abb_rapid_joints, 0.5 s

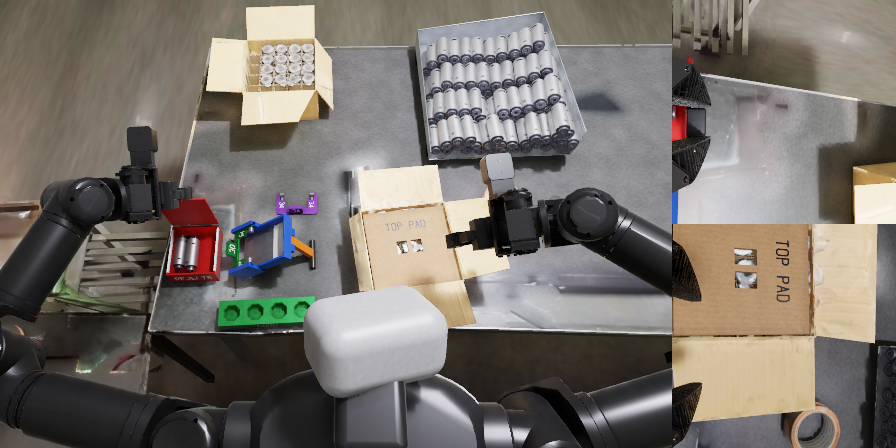R joints 47 -109 -59 -125 -162 41 -66, 396 -235 239, 33 4 -94, 13 -99 0, 69. L joints 77 102 85 -99 128 52 44, 529 406 206, 54 3 -84, 5 -100 0, 24. Camera -38 29 1153, 46 2 -89, 1 -100 -1
T_ROB_R: MoveAbsJ [46.7,-109.3,-58.9,-125.1,-162.3,41.5,-65.9], vmax, fine, tool0;
T_ROB_R: g_MoveTo 69.3;
T_ROB_L: MoveAbsJ [76.5,102.1,84.7,-98.8,128.5,52.3,43.8], vmax, fine, tool0;
T_ROB_L: g_MoveTo 24.0;

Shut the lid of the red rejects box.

T_ROB_R: g_MoveTo 70.0;
T_ROB_L: MoveAbsJ [79.6,80.9,81.6,-125.5,120.4,41.7,42.3], vmax, fine, tool0;
T_ROB_L: g_MoveTo 18.4;
